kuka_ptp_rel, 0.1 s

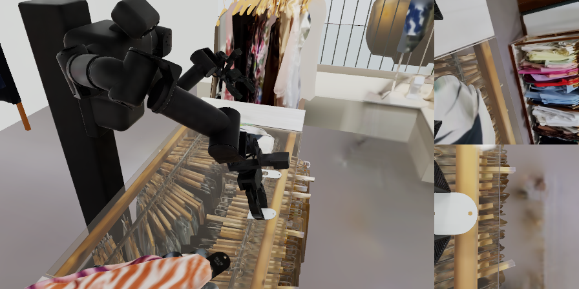R joints 70 -148 -42 -80 -149 26 -29, 573 -222 52, 31 1 -95, 0 -100 -1, 49. L joints 3 7 46 -130 -30 47 -91, 382 431 147, 76 -33 -56, -39 -92 1, 103. Camera 660 -958 759, -26 81 -53, 95 30 0

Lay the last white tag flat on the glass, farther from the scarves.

R: PTP_REL {A1 0.39, A2 -0.36, A3 0.02, A4 0.37, A5 -0.04, A6 -0.01, A7 0.00}
R: GRIP(42.8)
